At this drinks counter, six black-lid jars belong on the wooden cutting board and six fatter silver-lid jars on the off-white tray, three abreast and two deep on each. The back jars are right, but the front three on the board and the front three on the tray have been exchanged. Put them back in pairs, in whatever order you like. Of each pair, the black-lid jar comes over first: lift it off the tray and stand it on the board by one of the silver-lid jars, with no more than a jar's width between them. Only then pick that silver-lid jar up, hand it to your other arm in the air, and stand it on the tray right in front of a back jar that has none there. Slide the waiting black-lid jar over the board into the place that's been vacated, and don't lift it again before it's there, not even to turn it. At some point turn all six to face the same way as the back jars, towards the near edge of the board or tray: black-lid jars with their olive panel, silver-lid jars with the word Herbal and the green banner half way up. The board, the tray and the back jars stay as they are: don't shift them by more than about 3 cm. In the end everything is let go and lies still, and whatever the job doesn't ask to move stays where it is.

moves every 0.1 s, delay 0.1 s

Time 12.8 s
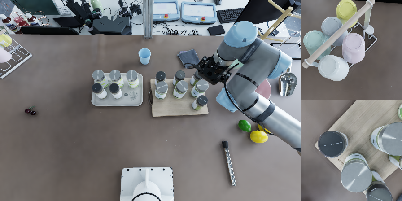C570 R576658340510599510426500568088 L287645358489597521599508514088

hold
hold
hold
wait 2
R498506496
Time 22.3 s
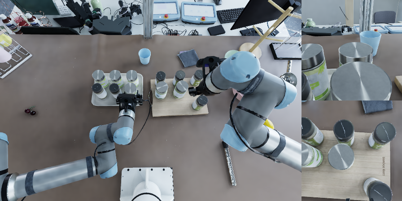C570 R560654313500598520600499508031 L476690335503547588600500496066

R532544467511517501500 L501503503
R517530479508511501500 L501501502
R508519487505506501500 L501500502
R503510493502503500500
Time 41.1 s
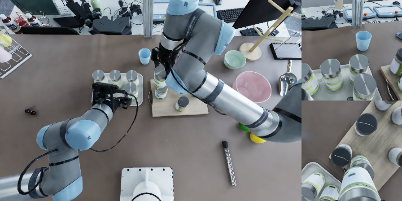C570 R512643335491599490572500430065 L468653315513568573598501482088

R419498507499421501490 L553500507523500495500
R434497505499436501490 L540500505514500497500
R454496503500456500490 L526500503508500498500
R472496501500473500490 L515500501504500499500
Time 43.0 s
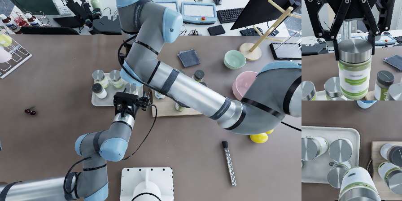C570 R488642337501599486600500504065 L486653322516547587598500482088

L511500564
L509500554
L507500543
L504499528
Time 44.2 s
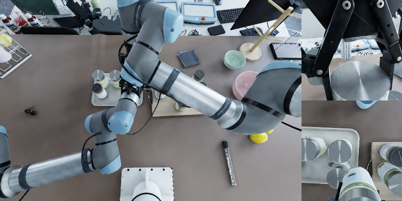C570 R489642337501599486600499504065 L490653340516547587598500482066

R498499499 L499500500500500500460
R498499499
R498500499
R498500499
R498500499
R498499499500500501519
R499499499500500501519
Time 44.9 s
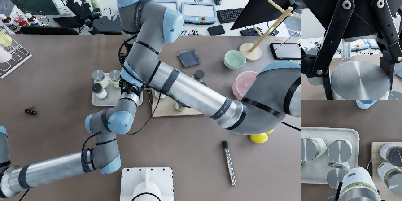C570 R489642338501599486600499504065 L490653340516547587598500482066

R499491500500500501519
R499484501500500500519
R507469506500500500515
R514455509
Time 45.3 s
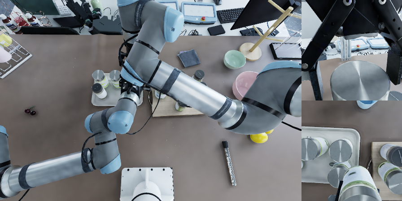C570 R489641338501599486600500504084 L490653340516547587598500482066

R530460507 L494501496
R546472504502500500500 L487502493
R563494488506500501500 L470503483
R578516472509500500500 L454506474
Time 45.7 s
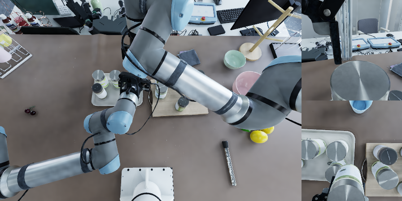C570 R495632339500599487600500505084 L488653340516547587598500482066

R584531458513500500460 L434508465
R587539447516501501460 L420510458500499500490
R586544439519501501460 L416518458500497500490
R585546436520501501490 L416526460500495500490
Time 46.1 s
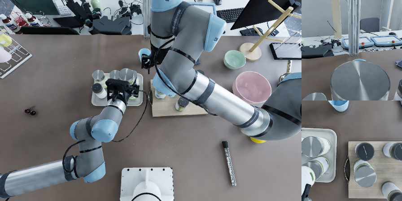C570 R514638331500600496600500504077 L474655333515547587598500482066

R584548434521501501462 L433546473500494500490
R582550434521501501477 L449563487500493499490
R570555438521501501486 L469578504500493499490
R558559442520501502486 L483588518500493500490
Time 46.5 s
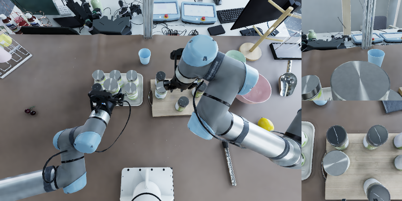C570 R535651316500599513600499504038 L457665326511547587599500487066

R539553454516501501500 L492579526500494500490
R525545464513500501500 L498567531500496500490
R513530477509500501500 L500548528
R506519486505500501500 L501535522
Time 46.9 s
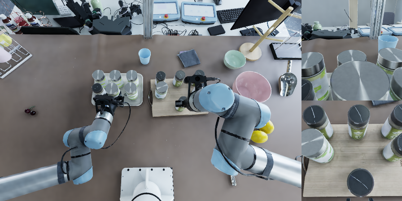C570 R546664304500596527600500503031 L453684331507547588600500492066

R502510492 L501522515
R500505496 L501512509
R500502498 L501506505
L501503503
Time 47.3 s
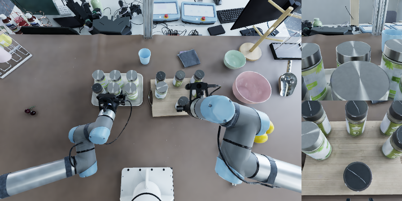C570 R547667302499595531600500503031 L453691335506547588600500493066

L501501501
hold
hold
hold
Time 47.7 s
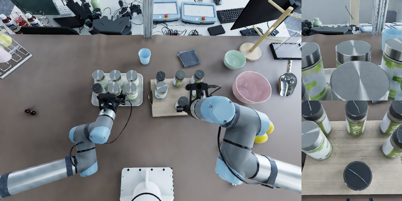C570 R547667301499595531600500503031 L453691336506547588600500493066

R499507499 L501500500500500500514
R499514499 L500500500500500500508
R499533498 L500499499500500500508
R500549498 L500497497500500500508
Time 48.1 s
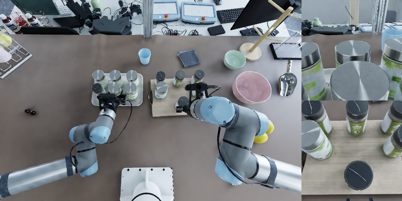C570 R547668301498595531600501503031 L454691336506547588600500493066

R501563499 L499494493500500500507
R501571499 L499490489
R501565505 L498485483
R501557511 L498480479
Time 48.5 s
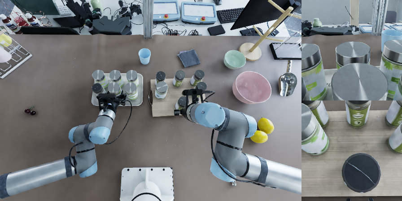C570 R546681301498595531600501503031 L454690335506547588600500493074

R501541520 L498472477499500500500
R500527528 L499465476498501500500
R499515534 L499458478493504501500
R499508538 L499452481488506501500
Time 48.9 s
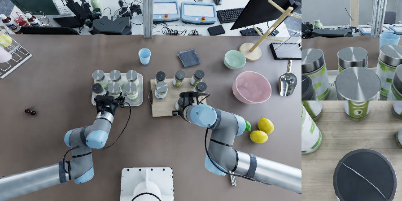C570 R547693305499595531600500503031 L453684330506548588600500493074

R499504540 L499450485481511503500
R499502541 L498447491475514504500
R499500541 L494451494469517506500
R499500541 L491455496466519507500
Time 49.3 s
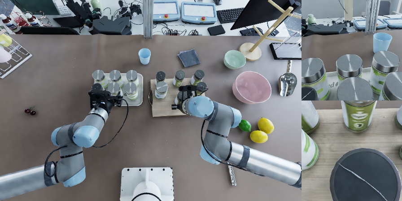C570 R546694315499595531600500503031 L453671326513562577599501483074

R499499537 L483463497464520509500
R499499533 L477470498463521510500
R499499524 L469479500463521512500
R499499516 L462486502463521514500
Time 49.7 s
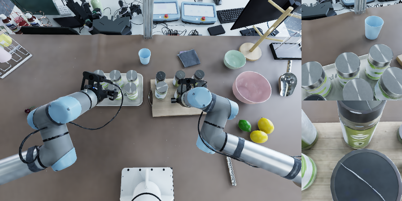C570 R546694322499595531600500503031 L450664326517581556595501469074

R500495506 L456493503463521516500
R500490498 L452499505464521517500
R501472490 L453503505465521518500
R501455485 L455504505466521519500
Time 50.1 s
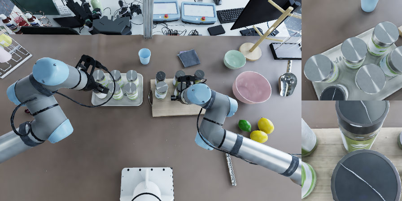C570 R546693324499595531600500503031 L440662327512596526588502452074

R502434485 L462503504470519518500
R502417488498500499500 L468503504473516517500
R510410495492500499540 L476501503480513514500
R518407502485500499540 L482501502485509511500
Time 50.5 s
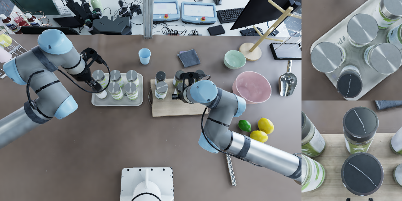C570 R546677321499595530600500503031 L429663329497600498577501437074

R535420515479500499540 L488500501490506507500
R551434526474500499540 L493500500494503504500
R561453532471500499540 L496500500497502502500
R566468536470501500527
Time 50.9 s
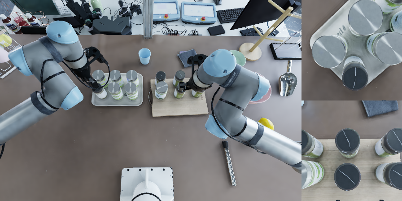C570 R553660325500599515600499503066 L427663329491599490574500433074

R557480531473501500518
R546487525477501500518
R530492516485501501505
R518495509491500501500
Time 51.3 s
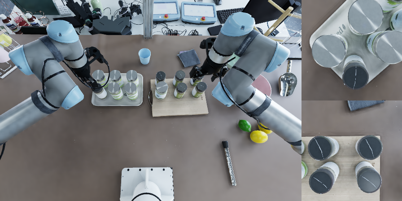C570 R567655332501600492600499503088 L426663329490599490574500432074

R509497505495500500500
R505499502
R502499501
hold
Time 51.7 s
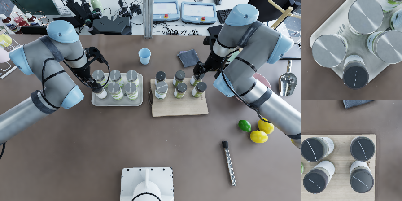C570 R570654334501599487600500503088 L426663329490599490574500432074

hold
hold
hold
hold
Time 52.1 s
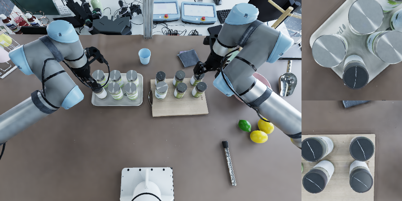C570 R571654334501599486600499503088 L426663329490599490574500432074

R500500499500495501500 L502505502
R500500499500489501500 L505511505
R500500500500472501500 L509528509
R500500500500457500500 L513543512
R500501500500439500500 L512551511
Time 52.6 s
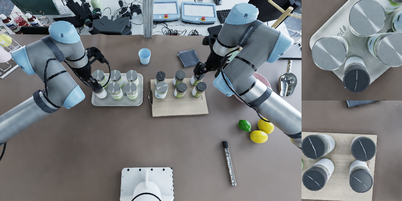C570 R571654334502599486599500513088 L427666330490599490574500433074

R499501499500425500500 L509555508
R500501499500416500500 L506546505
R500500500500410500500 L504537502
R500500500500408500500 L502525500
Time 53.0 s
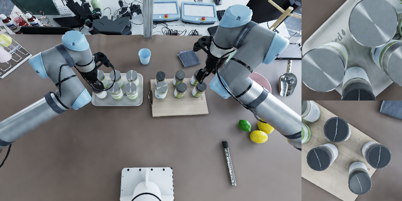C570 R571654334509599489577500564088 L429678333490599490574500433074

R499500500500406500500 L502515500
R500501500500406500500 L501509499500500500460
R500502500500406499500 L501505499500500500460
R500502500500411499500 L501503499500500500460
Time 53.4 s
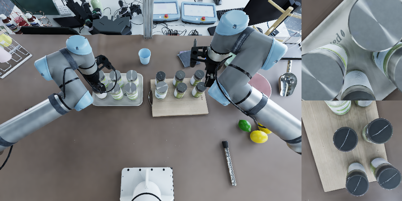C570 R571653335513599499510500600088 L430682333490599490574500433074

R500501500500416499500 L500502499
R499501499500433499500 L500494499500500500460
R499501499500448500500 L500485499499500500460
R500501499500466500500 L500462499499499500460
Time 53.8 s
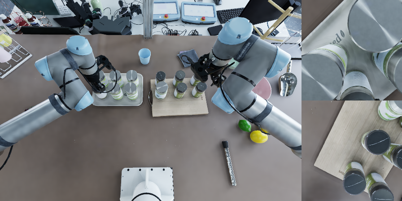C570 R571653335511599508439500579088 L430682333490599490574500433057

R500501499500480500500 L500439499500499500460
R500501499500489500500 L504415500500494500490
R500501499500495500500 L507399499500489500490
R500502499 L525400494500480500490
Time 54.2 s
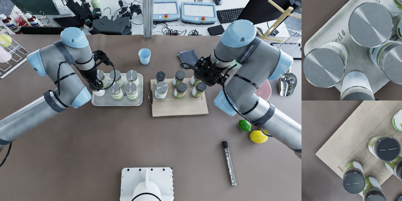C570 R571653335510599510427500568088 L430667333490599489576500435057

R500502499 L542406490500471500490
R500502499 L567429483500462500490
L587449479500456500490
L601469475500452500490
